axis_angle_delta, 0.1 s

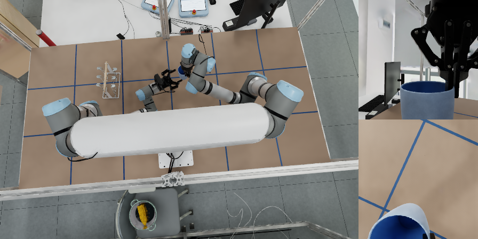R 466 -123 328, 3 1 -100, -91 -42 -3, 6. L 484 -75 290, 41 -91 0, -91 -41 2, 88. Camera -160 -26 1645, 23 -2 -97, -9 -100 -1

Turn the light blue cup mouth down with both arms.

right gripper: 0.0
left position: 1.8 -3.6 0.1; rotation: -0.38 -0.88 0.29 0.1
